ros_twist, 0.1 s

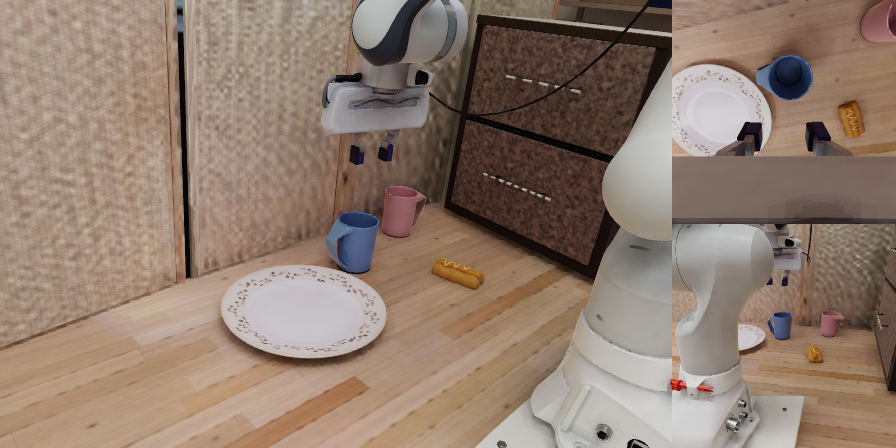R 484 -22 241, 1 -1 -100, -14 -99 0, 45. Camera -153 626 505, 68 -62 -41, -64 -76 9

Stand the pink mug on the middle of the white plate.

twist: {linear: {x: 0.061, y: -0.112, z: -0.071}, angular: {x: -0.01, y: -0.03, z: 0.08}}
gripper: {position: 0.044}
